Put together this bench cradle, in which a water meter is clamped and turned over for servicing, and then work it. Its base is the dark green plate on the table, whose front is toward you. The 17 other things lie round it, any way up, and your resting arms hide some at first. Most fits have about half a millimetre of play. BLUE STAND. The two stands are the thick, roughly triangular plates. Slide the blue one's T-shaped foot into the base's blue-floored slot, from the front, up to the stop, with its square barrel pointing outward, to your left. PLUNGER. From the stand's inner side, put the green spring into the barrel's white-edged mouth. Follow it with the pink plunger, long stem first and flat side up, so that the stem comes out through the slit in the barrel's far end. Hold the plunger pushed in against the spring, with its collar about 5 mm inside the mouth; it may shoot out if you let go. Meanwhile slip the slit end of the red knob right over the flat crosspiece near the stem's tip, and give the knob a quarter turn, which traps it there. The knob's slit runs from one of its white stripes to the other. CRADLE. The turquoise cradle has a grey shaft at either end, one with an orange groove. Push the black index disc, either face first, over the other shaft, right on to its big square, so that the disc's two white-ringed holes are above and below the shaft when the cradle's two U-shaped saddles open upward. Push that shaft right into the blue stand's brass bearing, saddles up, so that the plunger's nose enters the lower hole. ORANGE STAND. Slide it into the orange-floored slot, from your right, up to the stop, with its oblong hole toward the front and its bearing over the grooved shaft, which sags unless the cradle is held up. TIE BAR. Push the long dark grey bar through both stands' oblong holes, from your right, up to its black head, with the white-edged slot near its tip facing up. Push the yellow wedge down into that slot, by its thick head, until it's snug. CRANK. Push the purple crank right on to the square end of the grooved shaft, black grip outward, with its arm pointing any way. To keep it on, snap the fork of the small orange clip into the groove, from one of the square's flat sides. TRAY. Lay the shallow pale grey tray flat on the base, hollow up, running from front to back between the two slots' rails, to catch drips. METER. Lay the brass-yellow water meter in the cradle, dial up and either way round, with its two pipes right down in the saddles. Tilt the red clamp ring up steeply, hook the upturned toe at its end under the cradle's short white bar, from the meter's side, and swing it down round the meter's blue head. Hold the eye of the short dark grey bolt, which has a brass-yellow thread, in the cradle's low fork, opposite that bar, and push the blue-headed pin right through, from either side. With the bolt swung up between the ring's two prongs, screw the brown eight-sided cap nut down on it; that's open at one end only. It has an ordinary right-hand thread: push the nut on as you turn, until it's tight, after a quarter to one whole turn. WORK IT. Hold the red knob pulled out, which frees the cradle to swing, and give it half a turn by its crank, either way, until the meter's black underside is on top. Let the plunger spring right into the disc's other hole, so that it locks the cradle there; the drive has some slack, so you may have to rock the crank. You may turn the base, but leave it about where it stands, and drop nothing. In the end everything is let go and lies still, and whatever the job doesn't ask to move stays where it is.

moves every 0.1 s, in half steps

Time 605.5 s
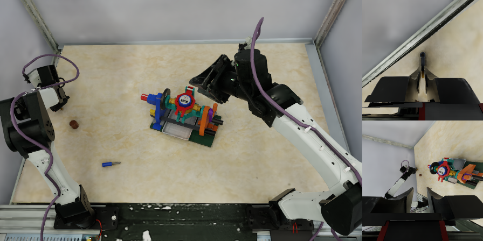C561 R505662370442546567559581496038 L365735402445573542562502579009

R516474459558446428500 L576442486504504471491
R514462458576434419500 L610424485510506460491
R506468459582430417509 L644404489517508450491
R505476464583432416509 L671394492520510447491
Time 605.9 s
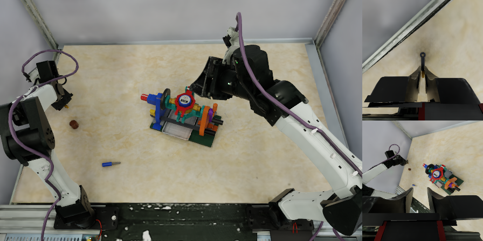C561 R505658365438545564577552538044 L378727400459580544564490576009

R504480471584434418513 L685396484516510442491
R501478476587434421507 L687404473510508438491
R499476481589436425511 L684408465505506436491
R495474482590436427507 L679404463501504437491
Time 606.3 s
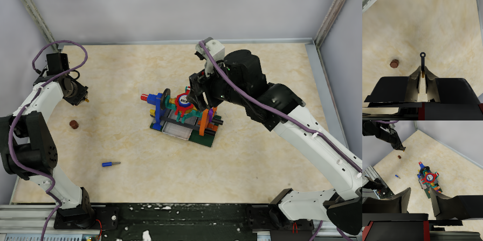C561 R503658361433545559568504574057 L403715397484585550563470572009

R490476485584442435505 L678398461500504438491
R485478489578446442500 L678394457495504438491
R483490494557460459500 L678396450491502437491
R480502497539472472500 L675398443485502439491
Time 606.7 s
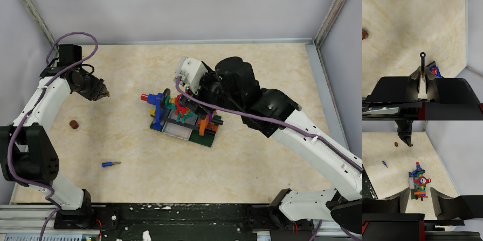C561 R499656359430545555542464583060 L428703393508587548556456570009

R486504501522486485500 L673400437479502440491
R490508502512492493500 L671398432475502441491
R494508502507498495500 L669396426469502443491
R494510502 L667398421466502445491
